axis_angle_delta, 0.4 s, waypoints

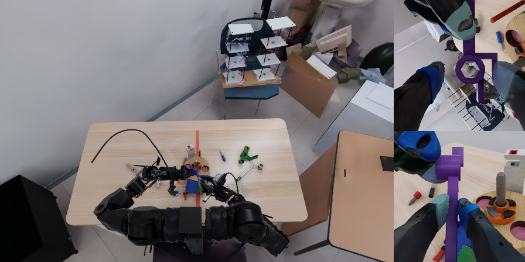R 245 -19 189, 63 77 -10, 75 -63 -21, 10. L 259 16 213, 17 -84 -51, 23 54 -81, 44. Camera -131 -18 1224, 52 1 -86, -2 -100 -2

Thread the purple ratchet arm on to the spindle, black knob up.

right position: 0.0 0.0 0.0; gripper: 0.0
left position: 0.2 0.0 0.0; rotation: 0.89 -0.38 0.25 0.2; gripper: 1.3
